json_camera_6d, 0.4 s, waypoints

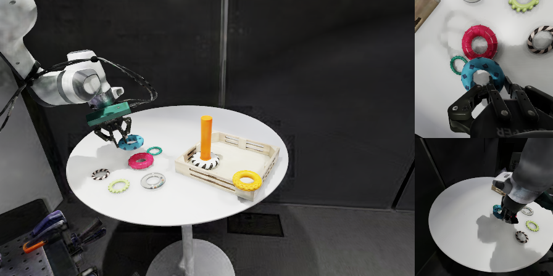R -331 19 897, 16 81 56, -90 36 -26, 29. Camera 520, 0 -88 -48
{"arm": {"position": [-0.331, 0.019, 0.897], "rotation": [0.412, 0.459, -0.787, -0.897, 0.356, -0.262], "gripper": 0.029}}

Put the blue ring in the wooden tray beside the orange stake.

{"arm": {"position": [-0.180, 0.013, 0.805], "rotation": [0.388, 0.440, -0.810, -0.908, 0.334, -0.254], "gripper": 0.000}}
